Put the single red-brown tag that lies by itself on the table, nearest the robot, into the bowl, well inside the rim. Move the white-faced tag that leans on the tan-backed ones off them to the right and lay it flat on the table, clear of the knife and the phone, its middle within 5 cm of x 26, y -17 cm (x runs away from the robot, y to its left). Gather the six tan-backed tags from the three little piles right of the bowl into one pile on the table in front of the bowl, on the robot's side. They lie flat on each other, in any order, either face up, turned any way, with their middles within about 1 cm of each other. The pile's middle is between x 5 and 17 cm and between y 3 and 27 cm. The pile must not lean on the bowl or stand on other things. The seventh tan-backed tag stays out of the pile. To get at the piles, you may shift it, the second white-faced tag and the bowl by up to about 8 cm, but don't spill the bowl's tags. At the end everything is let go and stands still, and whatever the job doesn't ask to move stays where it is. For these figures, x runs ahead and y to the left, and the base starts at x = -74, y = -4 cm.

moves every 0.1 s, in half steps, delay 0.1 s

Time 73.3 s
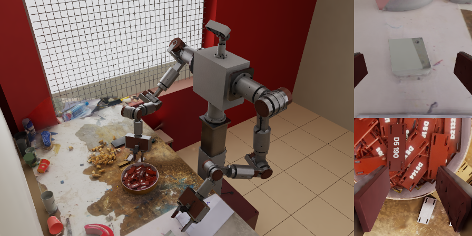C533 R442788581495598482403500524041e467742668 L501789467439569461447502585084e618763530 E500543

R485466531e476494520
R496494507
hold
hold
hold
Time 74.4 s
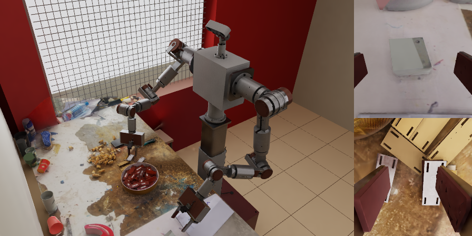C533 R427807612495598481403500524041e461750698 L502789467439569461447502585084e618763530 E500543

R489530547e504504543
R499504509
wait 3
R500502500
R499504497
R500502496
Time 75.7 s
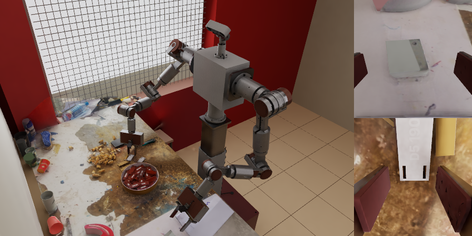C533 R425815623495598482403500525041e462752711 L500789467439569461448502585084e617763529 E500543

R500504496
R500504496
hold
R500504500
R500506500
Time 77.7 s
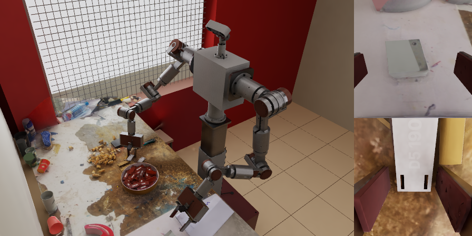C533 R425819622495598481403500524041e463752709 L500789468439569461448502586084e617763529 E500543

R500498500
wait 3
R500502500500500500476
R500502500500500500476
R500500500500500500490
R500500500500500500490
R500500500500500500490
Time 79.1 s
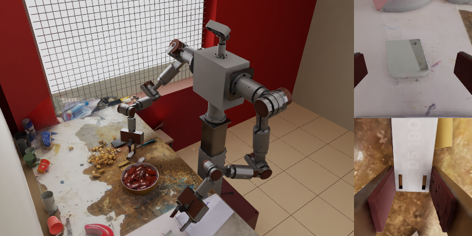C533 R425812626496599484405501532029e462752711 L500789467439569461448502585084e617763529 E500543

R498492508
hold
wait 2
R499502502501504498490e500500500
R497506512502518497490e497498501
R497512524506532494490e494496506
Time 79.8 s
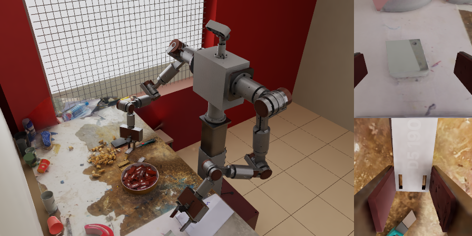C533 R424809629495599485408502540028e461751713 L500789467439569461448502585084e617763529 E500543

R495516535510542492490e491494504
R495516539512548491490e490494505
R493514538511548493490e490494505
R494512536510544495490e491496506
R496510530509536496490e494496506
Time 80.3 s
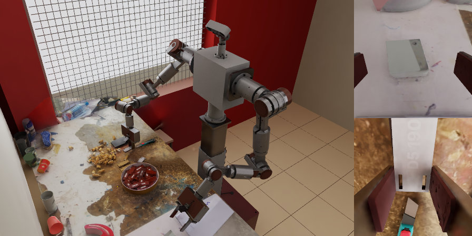C533 R423814639499600496434502575028e459750714 L500789467439569461448502585084e617763529 E500543

R497506517506520499490e495498504
R499502506501506498490e499498502
hold
hold
hold
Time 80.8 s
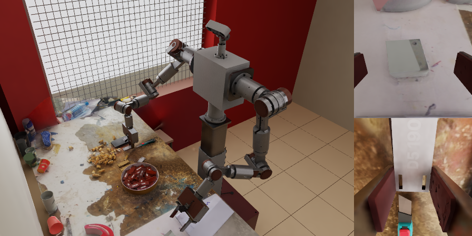C533 R422815642500600499444500583028e459749715 L500789467439569461448502585084e617763529 E500543

hold
R501512498
R501524498501500503490
R498514499
R501508498
R501508498
R500504500500500500514
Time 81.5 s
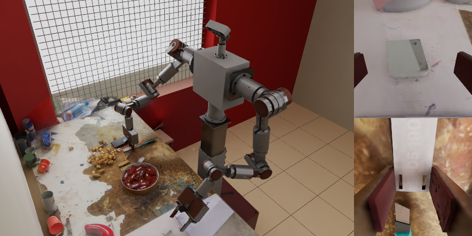C533 R422818642499600500445500583028e459750715 L500789467439569461448502585084e617763529 E500543

R500502500500500500509
hold
hold
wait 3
R500484500
R500468500
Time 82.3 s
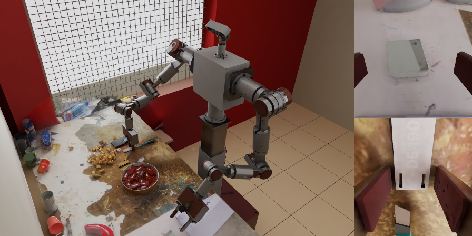C533 R422818642499600500444500583038e459750714 L500789467439569461448502585084e617763529 E500543

R502452473500516500468
R506440448500532500468
R510434438498532499488
R510434438498532499500
R506464464500518500500
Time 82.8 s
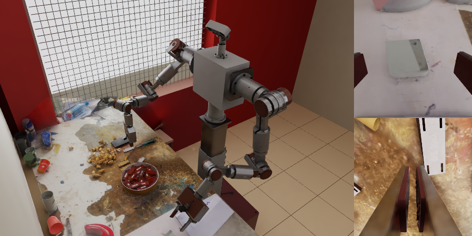C533 R424804633500600500465500594005e458748705 L500789467439569461448502585084e617763529 E500543

R502492489
hold
hold
hold
R501500498500502500500e500500500
R500502493500508500500e501500494
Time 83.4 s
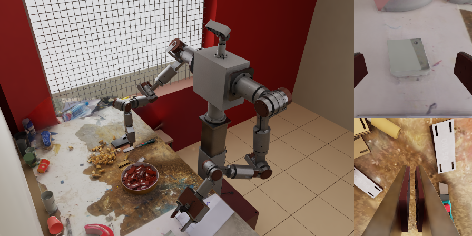C533 R424801628499600499469500595004e457748700 L501789467439569461448502585084e618763529 E500543

R500506486500518500500e503500488
R502510478498526499500e503500483
R502512471498532499500e504498479
R504516467500536500500e505498473
R504518463500540500500e506498468
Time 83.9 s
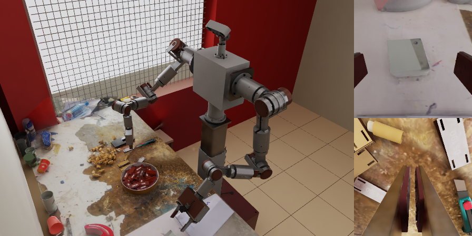C533 R425804624500600499492501600004e458747696 L501789467439569461448502585084e617763529 E500543

R504518460498544499500e507496466
R505518458498546499500e507496466
R508518458500548500500e508494465
R509518459500548500500e509494463
R511518460500546500500e508494465
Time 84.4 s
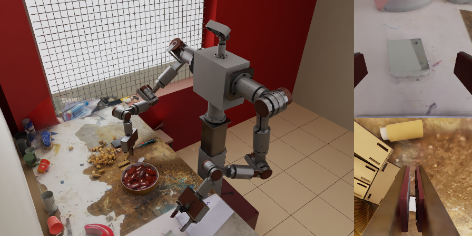C533 R426809613501600499537501593004e460746687 L501789467439569461448502585084e617763529 E500543

R510518461500544500500e507492466
R508516465500540500500e508494468
R509514470500536500500e509494470
R509510475500532500500e506494475
R507508478502524501500e505494480
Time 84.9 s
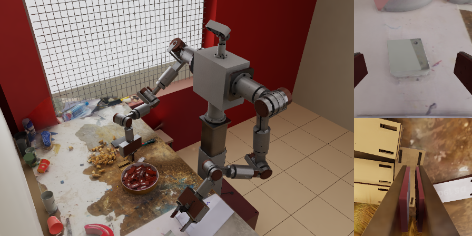C533 R428814605501600499571500571004e462745679 L501789467439569461448502585084e617763529 E500543

R505506484502518501500e503496483
R504504490500510500500e503498492
R500502496e501500498
hold
hold
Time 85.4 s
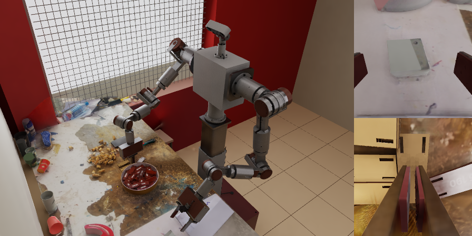C533 R429815602500600500578500562004e463744676 L501789467439569461448502585084e617763529 E500543

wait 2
R497508501
R494522501500502500500
R497516501
hold
R502500504
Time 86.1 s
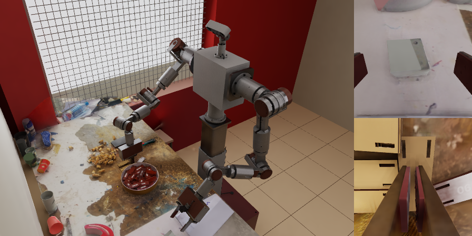C533 R428818602500600500579500561004e463744676 L501789467439569461448502585084e617763529 E500543

R507502507
R509506508
R509506508
R509504508
R509502508
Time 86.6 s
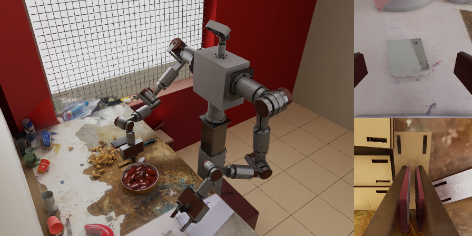C533 R430818602500600499578501562004e464746677 L501789467439569461448502585084e617763529 E500543

R509502508
R509502508
R514502511
R519500514
R520500517
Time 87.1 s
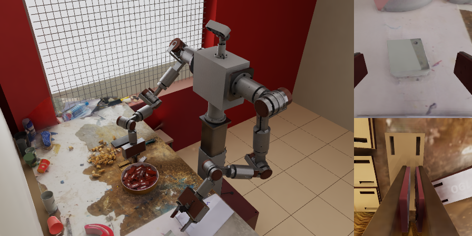C533 R433819605500600499579501562004e466748680 L501789467439569461448502585084e617763529 E500543

R520502517
R511502512
R504502505
R500480500
R500460500
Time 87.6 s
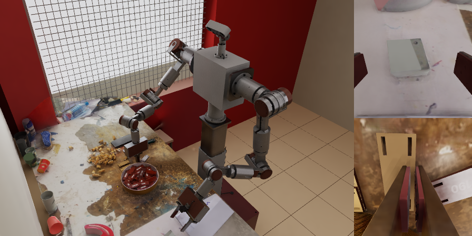C533 R437818608500600499578500562003e467749683 L501789467439569461448502585084e617763529 E500543

R475450494500500500540
R448444489499500502540
R465468492499502502540
R492494497500502500540
R500502500501500498526
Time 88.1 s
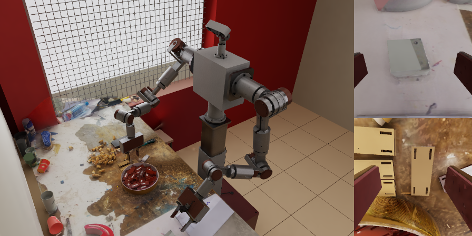C533 R430808606499600499579501561067e462746681 L501789467439569461448502585084e617763529 E500543

R500500500500500500506
hold
hold
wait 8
R490504496e496496495
R465516488500502500500e483484485
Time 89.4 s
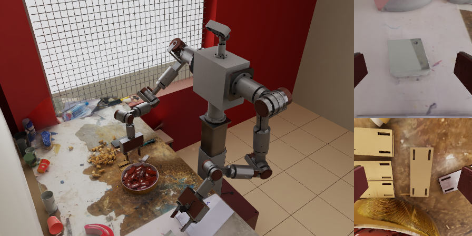C533 R430808607500600499579501561083e461745680 L501789467439569461448502585084e617763529 E500543

R441526482500504500500e472472473
R428528483500506500500e468464468
R433522487500506500500e471466470
R456512491e481476481
R483504497e493492493
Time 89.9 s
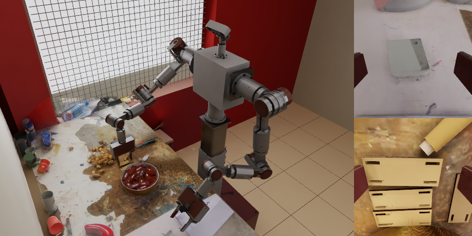C533 R415815604500600500582500558083e456739675 L501789467439569461448502585084e617763529 E500543

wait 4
R499502502500502500500
hold
R500502500
R500504500
R500506500
R500506500
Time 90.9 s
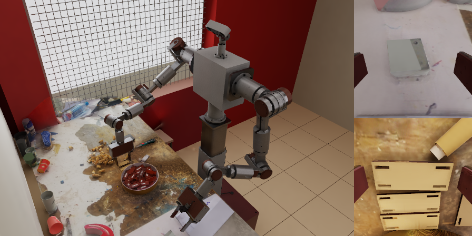C533 R413816603500600500582501557083e455738674 L501789467439569461448502585084e617763529 E500543

R500504500
R500504500
R500506500
R500506500
R500504500
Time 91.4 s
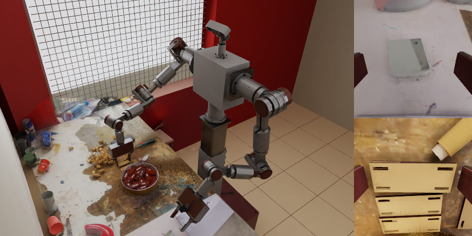C533 R413817603500600499582500557083e455738673 L501789467439569461448502585084e617763529 E500543

R500504500
R499504502
R499506502
R500506500
R500504500
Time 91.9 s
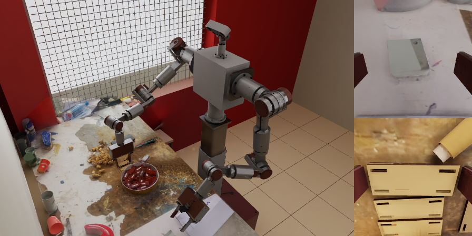C533 R413818603500600499582500557083e455738673 L501789467439569461448502585084e617763529 E500543

R500504500
R500504500
R500504500
R500504500
R500506500
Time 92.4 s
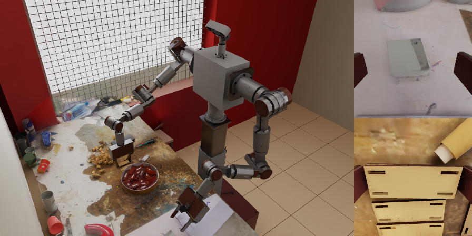C533 R413819603500600499582500557083e455738673 L501789467439569461448502585084e617763529 E500543

R500506500
R500500500
hold
hold
R500498500
R499496502
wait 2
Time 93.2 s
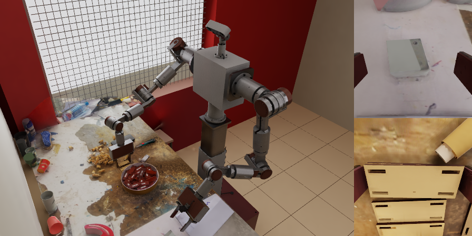C533 R413819603500600499582501557083e456738673 L500789467439569461448502585084e617763529 E500543

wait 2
R500502500
R500502500500500500478
R500500500500500500478
R500500500500500500488
R500500500500500500488
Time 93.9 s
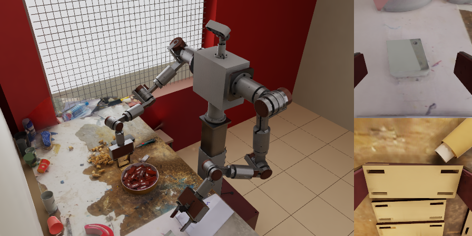C533 R413819603500600499582501557074e456738673 L500789467439569461448502585084e617763529 E500543

R500500500500500500488
R500488500
R500476500
R515442502500496500490
R529410502500492500490
R517446503
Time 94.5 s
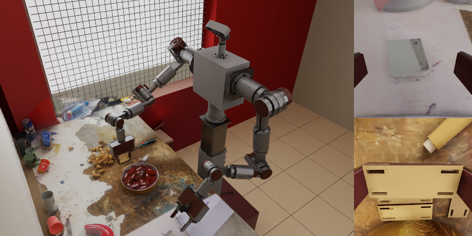C533 R416810603500600500580500559074e455738675 L500789467439569461448502585084e617763529 E500543

R503488502
hold
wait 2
R513506501e508506503
R556522504502500501490e528526512
R609538506503500502490e552546523
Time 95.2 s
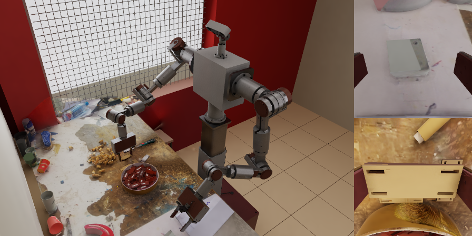C533 R420806603499600499580501560074e457740677 L500789467439569461448502585084e617763529 E500543

R654546511503498502490e574560529
R683542517e588562536
R694532522e592558541
R684518522498498496490e587548538
R650508520e572534533
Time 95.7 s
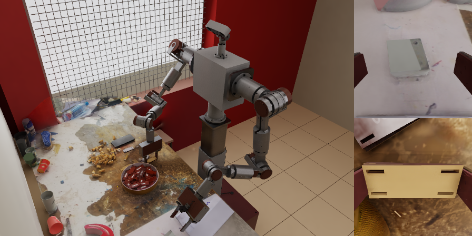C533 R464816607498600501580501560074e475754685 L500789467439569461448502585084e617763529 E500543

R594502516497500498490e544520520
R536500506e517508511
R506500501
hold
hold
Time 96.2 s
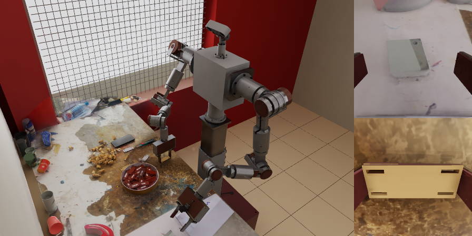C533 R481816610500600499580501560074e485759690 L500789467439569461448502585084e617763529 E500543

hold
R498506499
R498512499503498499490
R498510499
R498508499
R501504498500500500514
R502502501500500500510
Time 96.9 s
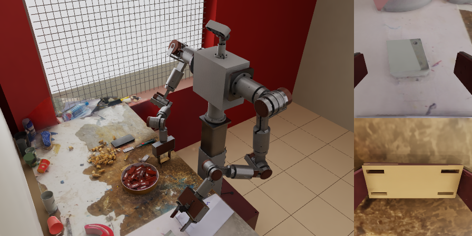C533 R480819610500600500580499560077e485758689 L500789467439569461448502585084e617763529 E500543

hold
hold
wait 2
R500484500
R500470500
R475448517500498500500
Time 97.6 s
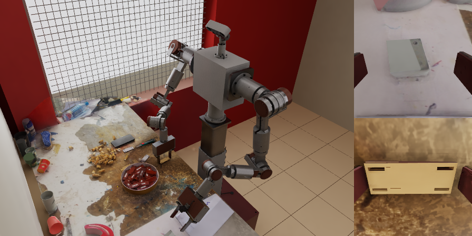C533 R481817610500600500580500560083e484758690 L500789467439569461448502585084e617763529 E500543

R450430535500494500500
R440426543
R440426543
R440426543
R440424543
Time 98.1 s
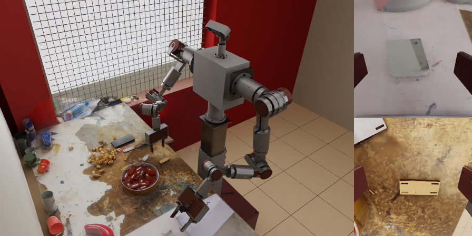C533 R468798619500600500578499563083e474755692 L500789467439569461448502585084e617763529 E500543

R466458524
R492492505
hold
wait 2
R495502497e500500500
R484508483e495496492
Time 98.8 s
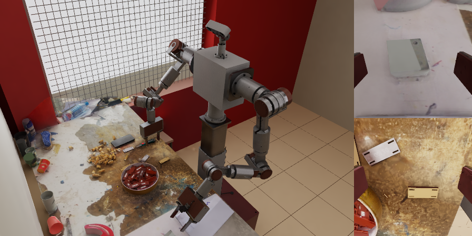C533 R461790624500600500578500562083e468753694 L500789467439569461448502585084e617763529 E500543

R469514467498502499500e490492482
R451520453497502498500e488488474
R442528445e485484467
R434534440497502498500e482480461
R426538440e482476456
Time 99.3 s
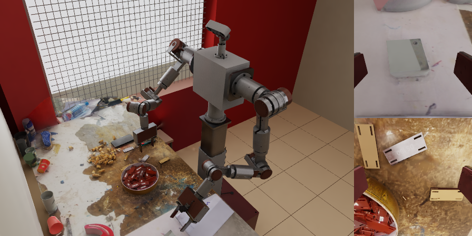C533 R450797613502600499579499562083e465750687 L500789467439569461448502585084e617763529 E500543

R423540445e482472453
R426542449e482470453
R429542456e484470454
R434540466e484470457
R440538475501500503500e487472461
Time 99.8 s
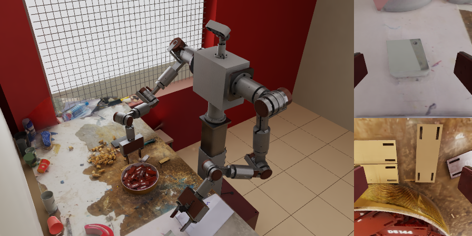C533 R430809600502600498579499561083e461742675 L500789467439569461448502585084e617763529 E500543

R449532483e489474465
R461526487502498504500e492478471
R472520492e493482477
R484510495e497488486
R494504499e499494494
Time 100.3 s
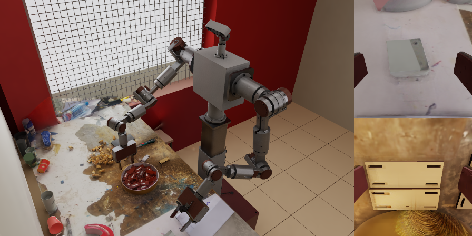C533 R419816596500600499578500562083e458737668 L500789467439569461448502585084e617763529 E500543

hold
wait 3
R501500498
R499502497
R497504498
R498504499
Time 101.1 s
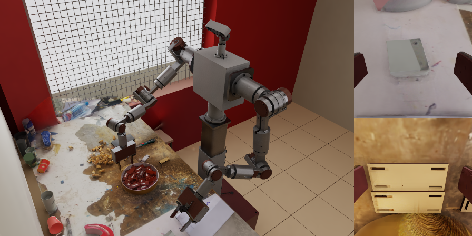C533 R418817596500600500578500562083e458736667 L500789467439569461448502585084e617763529 E500543

R499504497
R499504497
hold
R500502500
R500504500
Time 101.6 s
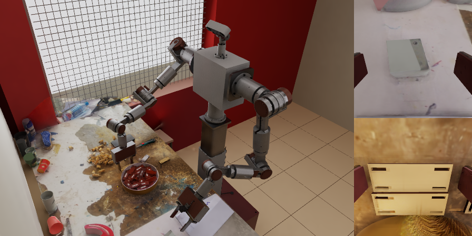C533 R418818595500600499578500562083e458736667 L500789467439569461448502585084e617763529 E500543

R500504500
R500504500
R500504500
R500504500
R500506500
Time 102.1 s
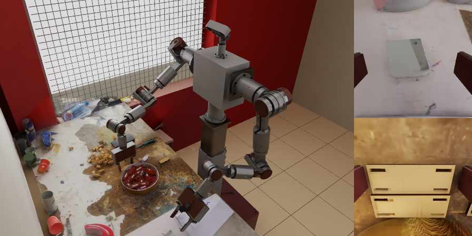C533 R418819595500600499578501562083e458736666 L500789467439569461448502585084e617763529 E500543

R500506500
R500504500
R500500500
R500500500
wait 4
R500502500
R500502500500500500478
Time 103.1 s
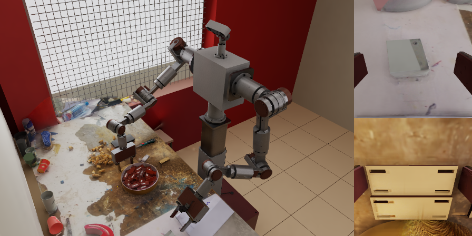C533 R418819595500600499578501562083e458736666 L500789467439569461448502585084e617763529 E500543

R500500500500500500478
R500500500500500500488
R500500500500500500488
R498500499500500500489
R495488504
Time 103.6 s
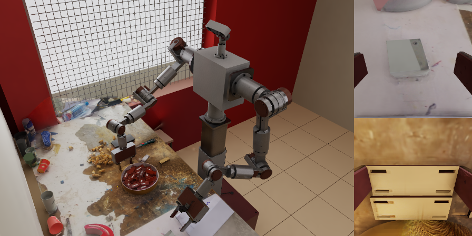C533 R418819595500600499579500562074e458736667 L500789467439569461448502585084e617763529 E500543

R493476507
R498452537500504500490
R502432565501506498490
R500464545
R500494512
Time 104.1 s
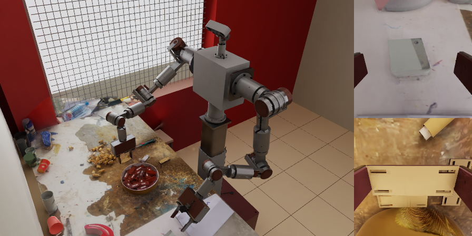C533 R417809602500600500579500561074e456739674 L501789467439569461448502585084e618763529 E500543

hold
hold
hold
R515504502e508508505
R554514503502502501490e527526514
R607526505503500502490e549544523
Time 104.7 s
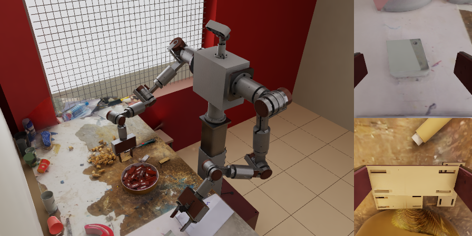C533 R420809604500600500580500560074e458741676 L500789467439569461448502585084e617763529 E500543

R651530511503498502490e569556533
R680526517e581560541
R691518522e586556544
R682508526498498499490e581546541
R650498525497498498490e567534537
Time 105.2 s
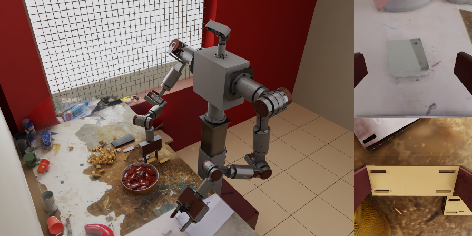C533 R464814607499600501581501559074e475754685 L500789467439569461448502585084e617763529 E500543

R590496518e542520524
R534500507e515506509
R506502501
hold
hold
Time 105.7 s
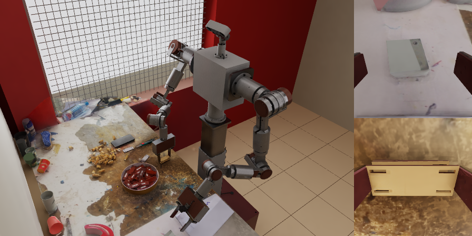C533 R480814611500600500580500560074e484758689 L500789467439569461448502585084e617763529 E500543

hold
R498504499498500499490
R498510499
R500510500
R500508500
R500506500500500500514
R500502500500500500511
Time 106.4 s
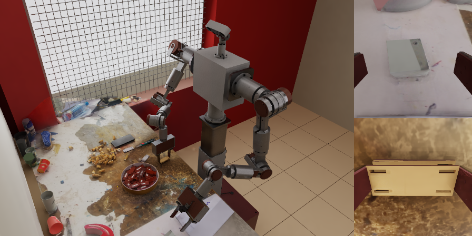C533 R480816610500600499580501560076e484758690 L500789467439569461448502585084e617763529 E500543

hold
hold
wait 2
R500492500
R500482500
R475460491500496500500
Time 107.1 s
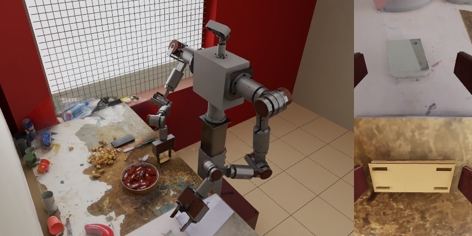C533 R480815610500600499580500560083e483758689 L500789467439569461448502585084e617763529 E500543

R452442482500492500500
R443436479
R443434479
R468462487
R491492495
